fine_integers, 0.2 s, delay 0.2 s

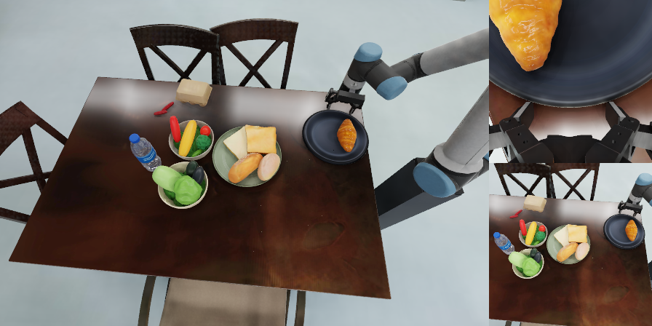R 340 -281 11, 0 1 -100, 98 -22 0, 85. Camera 695 431 854, 3 -45 -89, -100 -7 0
33994,-28104,1083,-24457,-19608,-46,8475

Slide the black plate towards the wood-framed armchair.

34608,-25327,1174,-24492,-19626,-45,8491
